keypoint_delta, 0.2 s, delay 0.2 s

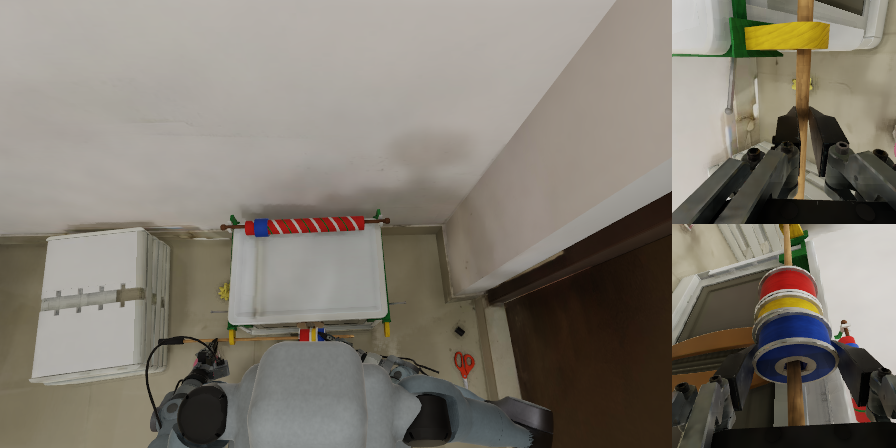R -28 1289 118, -87 14 48, -4 -97 22, 61. L -371 1293 103, 6 71 71, 3 71 -71, 10. Camera 1568, 1 93 37, 100 -2 0

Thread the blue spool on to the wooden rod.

R483500499498461510501540492 L500500500500493507500507493
